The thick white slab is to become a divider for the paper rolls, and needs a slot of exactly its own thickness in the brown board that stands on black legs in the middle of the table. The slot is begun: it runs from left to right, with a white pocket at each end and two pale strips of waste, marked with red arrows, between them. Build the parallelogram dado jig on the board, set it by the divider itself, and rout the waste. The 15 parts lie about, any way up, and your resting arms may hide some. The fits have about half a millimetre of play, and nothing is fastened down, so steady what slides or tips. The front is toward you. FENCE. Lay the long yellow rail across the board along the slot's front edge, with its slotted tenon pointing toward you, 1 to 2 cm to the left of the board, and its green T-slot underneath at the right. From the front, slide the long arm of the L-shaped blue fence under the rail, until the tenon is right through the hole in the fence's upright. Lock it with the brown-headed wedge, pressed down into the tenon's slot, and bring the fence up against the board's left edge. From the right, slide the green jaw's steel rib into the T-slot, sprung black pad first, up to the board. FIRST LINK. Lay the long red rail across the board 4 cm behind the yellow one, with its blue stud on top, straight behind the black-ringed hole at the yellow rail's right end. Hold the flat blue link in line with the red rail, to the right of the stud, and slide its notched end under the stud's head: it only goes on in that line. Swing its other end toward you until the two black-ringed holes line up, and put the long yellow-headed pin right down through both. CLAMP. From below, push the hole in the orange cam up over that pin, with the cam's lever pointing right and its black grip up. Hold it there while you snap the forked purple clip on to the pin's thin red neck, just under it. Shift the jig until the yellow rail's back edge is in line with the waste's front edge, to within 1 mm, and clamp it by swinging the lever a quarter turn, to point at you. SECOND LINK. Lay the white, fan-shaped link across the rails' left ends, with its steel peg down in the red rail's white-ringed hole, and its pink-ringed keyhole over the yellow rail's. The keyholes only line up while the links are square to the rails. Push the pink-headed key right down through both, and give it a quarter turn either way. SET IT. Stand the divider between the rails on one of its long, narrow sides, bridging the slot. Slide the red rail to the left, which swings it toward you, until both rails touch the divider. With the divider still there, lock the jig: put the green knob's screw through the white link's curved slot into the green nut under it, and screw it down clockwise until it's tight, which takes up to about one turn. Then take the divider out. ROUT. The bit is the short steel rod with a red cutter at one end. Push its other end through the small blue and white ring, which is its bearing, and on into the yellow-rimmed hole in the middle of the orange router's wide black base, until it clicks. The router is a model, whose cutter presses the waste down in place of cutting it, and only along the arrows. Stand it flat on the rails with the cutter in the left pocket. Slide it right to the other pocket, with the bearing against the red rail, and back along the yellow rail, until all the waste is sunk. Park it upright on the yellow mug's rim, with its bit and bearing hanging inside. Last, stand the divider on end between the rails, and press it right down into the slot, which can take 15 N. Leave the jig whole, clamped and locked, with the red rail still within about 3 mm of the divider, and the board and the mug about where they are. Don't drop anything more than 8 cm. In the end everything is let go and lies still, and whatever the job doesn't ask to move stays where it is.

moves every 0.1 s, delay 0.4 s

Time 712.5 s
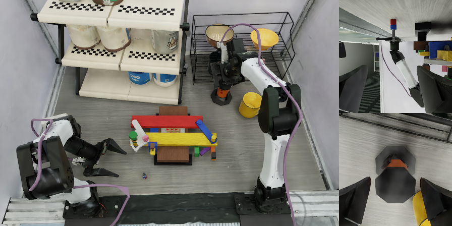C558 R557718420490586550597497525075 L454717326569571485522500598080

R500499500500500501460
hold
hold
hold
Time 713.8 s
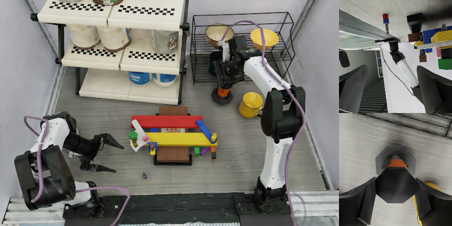C558 R557708416487585551596498527058 L451710330566575496525483595080

R492431452510479498490 L461481526549525526500
R490429450512478498490 L458479528549525529500
R478433449512478498490 L455476529548525534500
R467441447511478499490 L453472530547525537500
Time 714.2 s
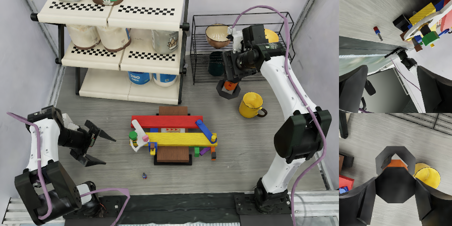C558 R558682402481579558594498534058 L444703335559579517543451576080

R451454446508480499490 L451467529544524541500
R443463447505483500490 L449463528543523544500
R438470449504488501490 L450459526539522545500
R439474453504495502490 L451457524536520546500
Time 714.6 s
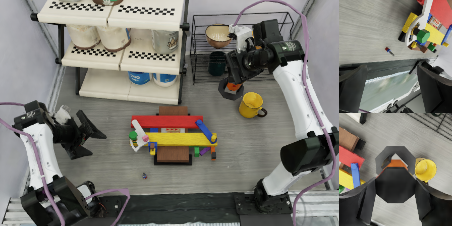C558 R554666388471576559586494551058 L434697340546579540568439541080

R441478455504501504490 L457459521530517541500
R443480458504505505490 L462462518525513537500
R444482459504508506490 L471472515518509527500
R444484461504510507490 L479479514513505519500
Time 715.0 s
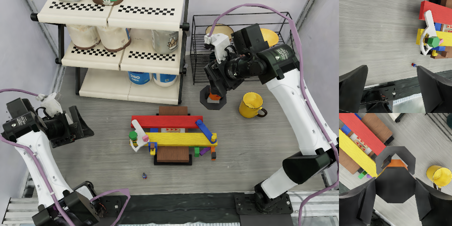C558 R533658370457575550571493571058 L423688344529574560591459506080

R444489460503512508490 L484484513510503513500
R445492459502513508490 L486486512508501510500
R448493457502514509490 L486486512508501509500
R449492455502516511490 L487486511508500509500
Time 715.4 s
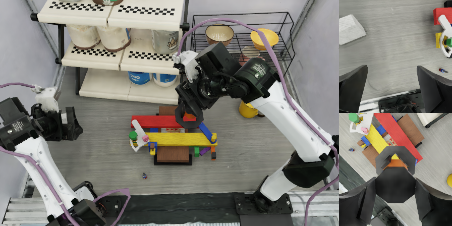C558 R513656351451575545564496577058 L416681346518569570598485489080

R452499455501519510490 L488487510507500507500
R452505455500521510490 L491490508506500505500
R456523473498528505490 L494493505504500503500
R460539491496533500490 L498497503
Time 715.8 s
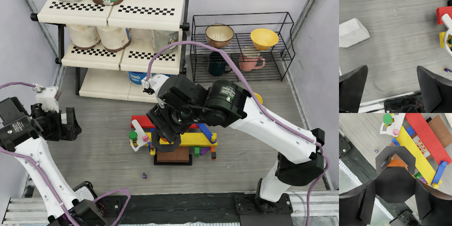C558 R494659332450576542564500577058 L415680347517568571599490486080

R472552518494539495490
R482560536494541491490
R493559541496538491490 L502501500
R499554542499533493490 L502501499
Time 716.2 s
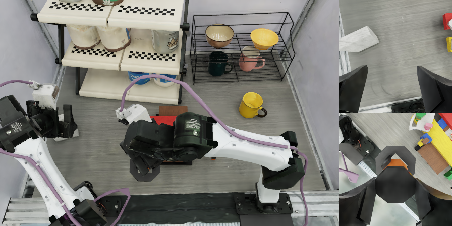C558 R479667313453578542571505570058 L412677349513565575599496486080

R504542530503523497490 L502501499
R506535519505514500490 L502501499
R503520513507508502490 L502501499
R499499514508506505490 L502501499
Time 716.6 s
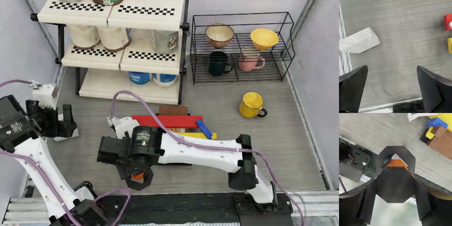C558 R471690318479588543590500544058 L411677349512565575599497486080

R494479514508505509490 L502501499
R496475514508504508490 L502501499
R500475513508504506490 L502501499
R502476512508503505490 L502501499
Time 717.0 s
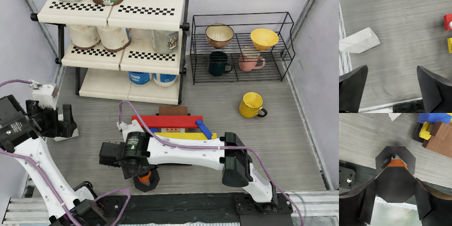C558 R474708321493590542594492532058 L411677349512565575599497486080

R502477512508503504490 L502501499
R502482511507502503490 L502501499
R501490508505502501490
R501497505503501499490
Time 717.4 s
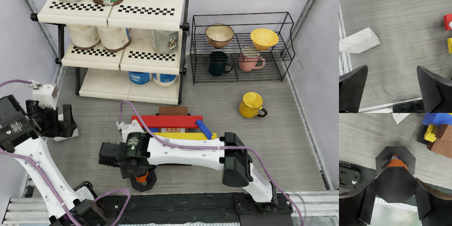C558 R472707321490590543595496531058 L412677349512564575599497486080

R501501502
R501503501
R502505500
R501506499
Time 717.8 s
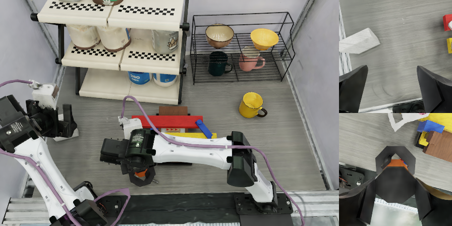C558 R472701324487587548596499529058 L412677349513564576599497486080

R500505499
R499505499
R499505499
R499505499
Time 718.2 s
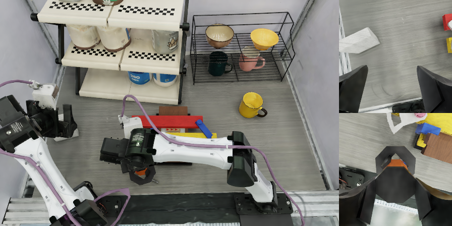C558 R472700324487586549596498528058 L412677349513564575599496486080

R499505499
R499505499
R499504499
hold
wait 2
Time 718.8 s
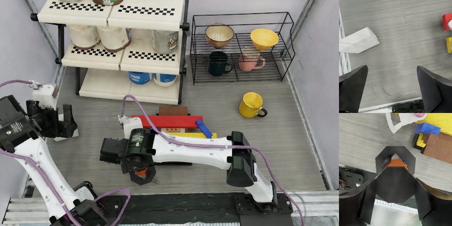C558 R473701324488586549596497528058 L412677349513565575599496486080

hold
R499480499 L500501501499500500460
R499460500 L501501501499500500460
R508417501503500514490 L501501501500500500460
R524386502505500524490 L500501500500500500486
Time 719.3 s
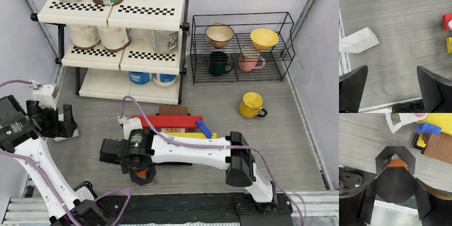C558 R472702324488586549596497528058 L412677349513565575599496486080

R547406518505501518490 L518505504494510502491
R556424536504502513490 L537511509489521504500
R561455551503503505490 L557516508483533509500
R563487556501503496490 L561516504480537514500
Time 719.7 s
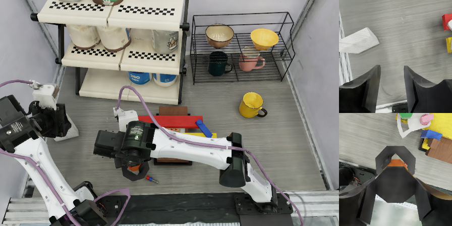C558 R469689325481584550596505528058 L412677349513564575599496486033

R560505548499500492490 L559517497481538520500
R556507539498498493490 L556516490483538524500
R558501533498497497490 L551514482488538528500
R561496530500496500490 L547511478492539529500
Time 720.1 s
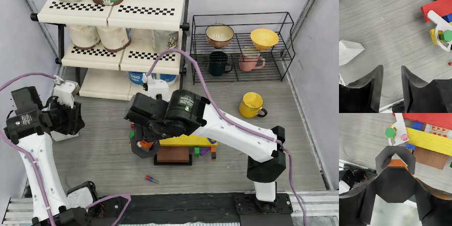C558 R486664337472578556596518523058 L427679351531571563591496459029

R565499524500496500490 L543510475496540531500
R566503520500496499490 L540510473498540531500
R565509515500495499490 L537509470503540532500
R564514511500495499490 L535508469506541531500
